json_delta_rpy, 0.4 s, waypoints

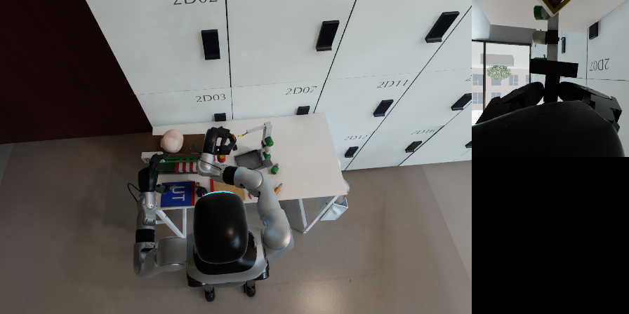R 385 -42 226, 20 -92 -35, 97 22 -2, 15, tips -14 75 125, -14 99 123, -50 44 58. L 318 192 155, 46 -75 -48, 82 15 55, 95, tips 19 29 122, 20 140 131, 46 41 54. Camera -126 -34 1085, 46 -1 -89, -7 -100 -2

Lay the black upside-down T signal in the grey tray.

{"right": {"position": {"x": 1.6, "y": 0.6, "z": 5.0}, "rotation": {"roll": -0.1, "pitch": -1.1, "yaw": 0.5}, "grip": 0.00, "index": {"index_x": 0.0, "index_y": 0.1, "index_z": 0.0}}, "left": {"position": {"x": 0.0, "y": 0.0, "z": 0.1}}}
